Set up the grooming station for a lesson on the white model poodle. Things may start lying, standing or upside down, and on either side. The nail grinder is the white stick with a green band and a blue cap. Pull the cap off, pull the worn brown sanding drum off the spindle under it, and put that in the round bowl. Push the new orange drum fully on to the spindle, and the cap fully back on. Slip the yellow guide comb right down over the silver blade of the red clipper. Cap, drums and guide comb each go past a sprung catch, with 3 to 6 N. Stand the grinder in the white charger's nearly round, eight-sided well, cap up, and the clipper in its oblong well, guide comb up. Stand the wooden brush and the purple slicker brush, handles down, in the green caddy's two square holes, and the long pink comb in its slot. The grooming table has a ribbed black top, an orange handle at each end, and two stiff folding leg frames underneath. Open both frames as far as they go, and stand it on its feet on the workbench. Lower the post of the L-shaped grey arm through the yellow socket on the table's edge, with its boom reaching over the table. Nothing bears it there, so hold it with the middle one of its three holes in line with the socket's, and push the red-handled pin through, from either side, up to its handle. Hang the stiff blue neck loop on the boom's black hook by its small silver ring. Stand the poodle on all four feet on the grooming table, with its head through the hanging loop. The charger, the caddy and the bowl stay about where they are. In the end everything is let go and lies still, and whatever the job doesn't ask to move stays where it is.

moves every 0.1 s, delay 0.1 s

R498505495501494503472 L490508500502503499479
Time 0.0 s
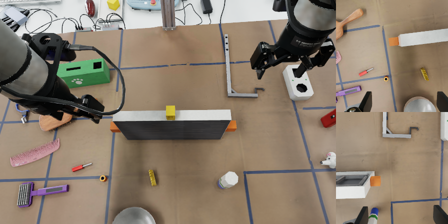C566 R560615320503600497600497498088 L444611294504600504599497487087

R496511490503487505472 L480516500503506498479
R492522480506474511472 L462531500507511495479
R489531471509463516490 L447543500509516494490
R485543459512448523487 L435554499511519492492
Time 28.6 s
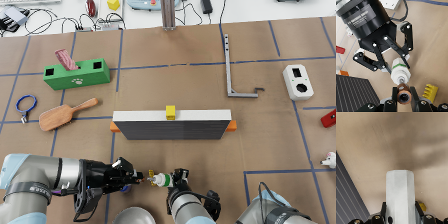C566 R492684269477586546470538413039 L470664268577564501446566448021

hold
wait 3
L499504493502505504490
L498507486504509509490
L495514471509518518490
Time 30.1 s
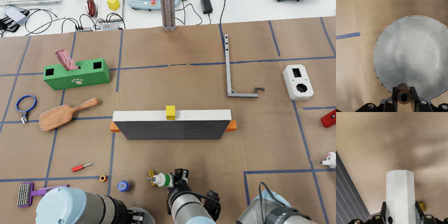C566 R492684269477586546470538413039 L465678239519598492403520513021

L493557476508517516490
L496554487504509509490
L497550492502504504490
L498536495
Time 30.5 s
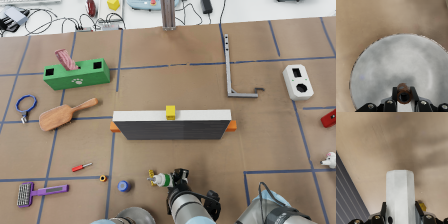C566 R492684269477586546470538413039 L463690232501600499405502531021

L499523496
L499513497
L499507498
L499504498
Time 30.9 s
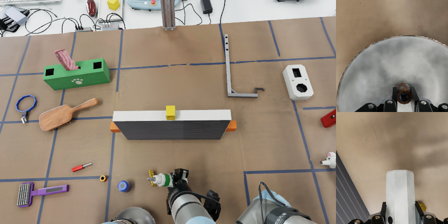C566 R492684269477586546470538413039 L463696231500600500405501532021

L499503498
L499502499
hold
hold
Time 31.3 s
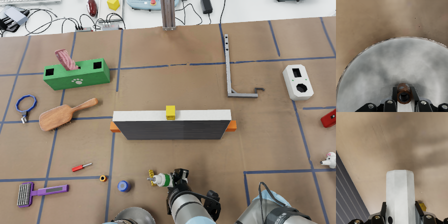C566 R492684269477586546470538413039 L463697231500600499405500532021

hold
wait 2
L500499500500500500519
L500499500500500500519
L501487500500500500519
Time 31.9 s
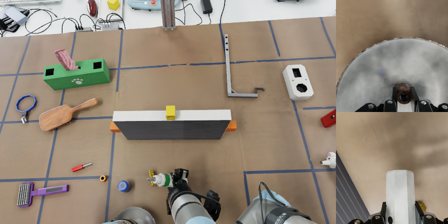C566 R492684269477586546470538413039 L462697231500600499405500532021

L501474501500500500519
L501459501501500500515
L501448501
L488453516501494500500
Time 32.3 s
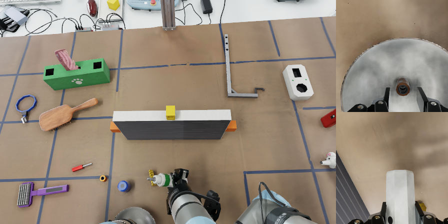C566 R492684269477586546470538413039 L462692231500600499405500532040

L475462532501489500500
L460475551501482500500
L448486565501477500500
L441495574501473500500
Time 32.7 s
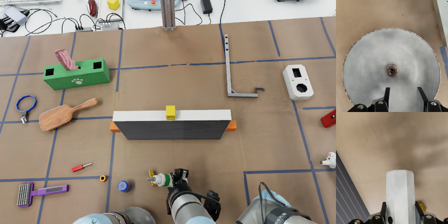C566 R492684269477586546470538413039 L458683237500600499403500524040

L437500579501471500500
L436508580500471500500
L436514580500471500500
L445517568500475500500
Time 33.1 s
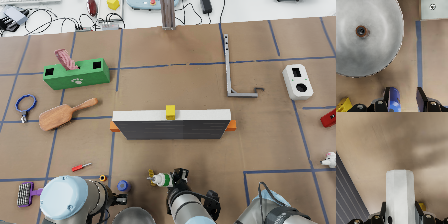C566 R492684269477586546470538413039 L443682256500600500400500502040

L453519557500479500500
L468515539501486500500
L480510524501491500500
L489506514501495500500
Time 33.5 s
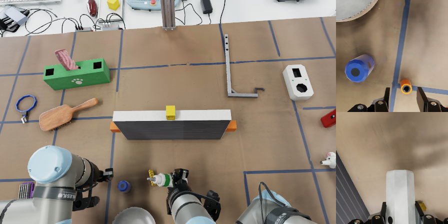C566 R492684269477586546470538413039 L432686270500600500401500484040

L495503507
L498501504
L499500502
hold
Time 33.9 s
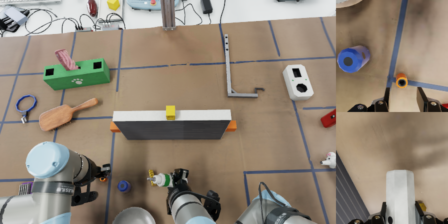C566 R492684269477586546470538413039 L430687272500600500402500480040

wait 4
L501511499
L501522499
L501530499
L501535498
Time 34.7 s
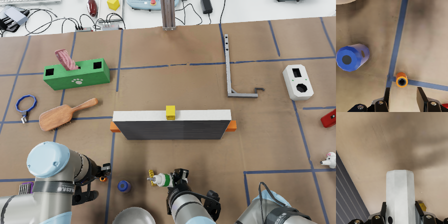C566 R492684269477586546470538413039 L430689273500600501402500480040

L500534498
L500533498
L500524498
L500516499
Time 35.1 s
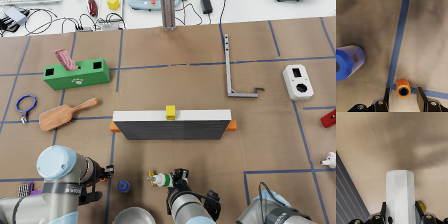C566 R492684269477586546470538413039 L430697273500600501402500480040

L500508499499501500460
L500503499499501500460
L500501499499501500460
hold
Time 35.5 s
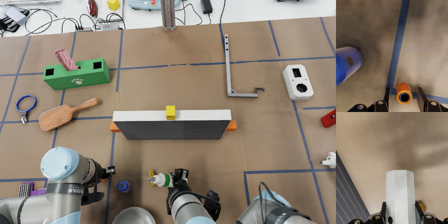C566 R492684269477586546470538413039 L430700272500600500402500481027

L500500499500500500473
L500500499500500500479
L500500499500500500479
L501489499500500499479
L501478499
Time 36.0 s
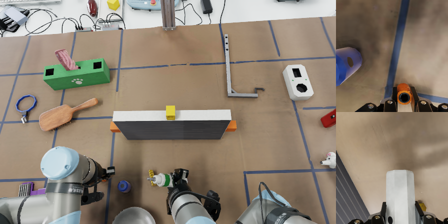C566 R492684269477586546470538413039 L430700272500600500402500481021

L517464498498496489490
L531453497497492479490
L548445495495488468490
L560438493494484459490
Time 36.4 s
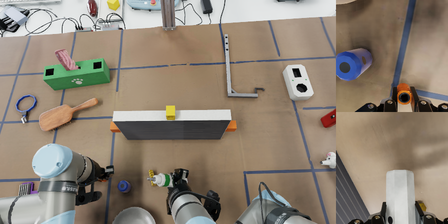C566 R492684269477586546470538413039 L434692271511599498403510477021

L569435493493482454490
L574433493492481451490
L577437493492481452490
L577442494493482454490
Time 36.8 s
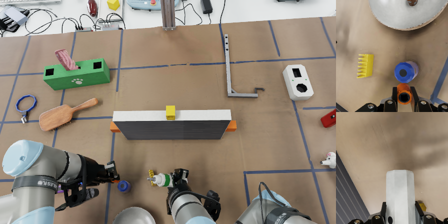C566 R492684269477586546470538413039 L451677269548588496418543462021

L567453496494485461490
L558464497495487468490
L540476498497491478490
L525486499498495486490
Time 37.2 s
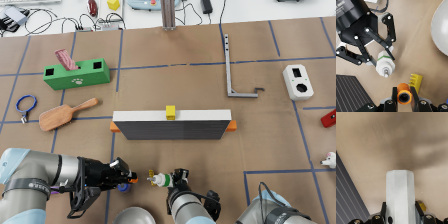C566 R492684269477586546470538413039 L466667268571570499438562452021

L513492499499497493490
L506496500499499496490
L503498500
hold
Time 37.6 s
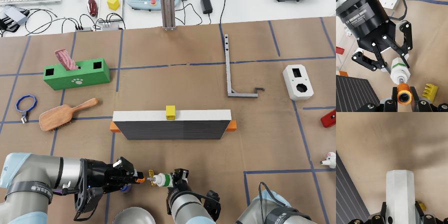C566 R492684269477586546470538413039 L470664268577564501445566449021

hold
hold
hold
hold
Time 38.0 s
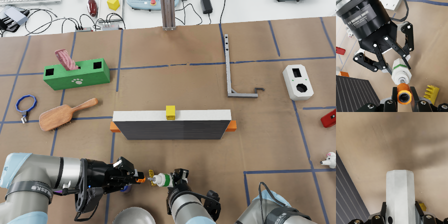C566 R492684269477586546470538413039 L471664268577563501446567449021

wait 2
L502503500
L505506500
L507507500
L508508499
L509508499
L509507499
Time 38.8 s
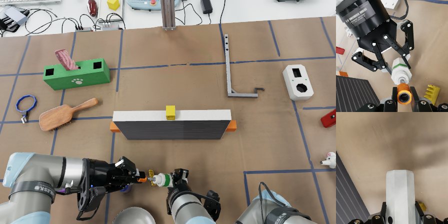C566 R492684269477586546470538413039 L472666268577564501446567449021

L510508499
L511509499
L511509499
L510508499
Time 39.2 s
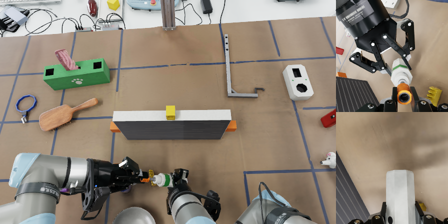C566 R492684269477586546470538413039 L474668268577564501446567449021

L509507499
L508506499
L507505499
L506505499
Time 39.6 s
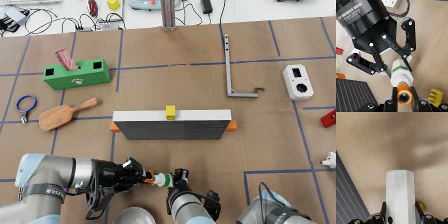C566 R492684269477586546470538413039 L476669268577564501446567449021

L505504499
L505504499
L505503499
L505503499
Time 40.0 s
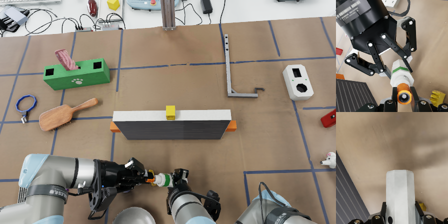C566 R492684269477586546470538413039 L477670268577564501446567449021

L505503499
L505503499
L500500500
R498499500 L500500500
